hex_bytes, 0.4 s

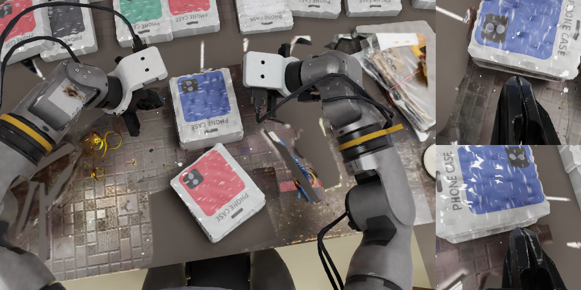R 50 578 293, -65 72 25, 5 -28 96, 0. L -100 574 260, 54 81 23, 41 -1 -91, 0. Camera 674, 0 95 30, 100 0 0

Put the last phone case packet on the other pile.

8047F6802800800800FFF80980E7FA8168097F2FFF
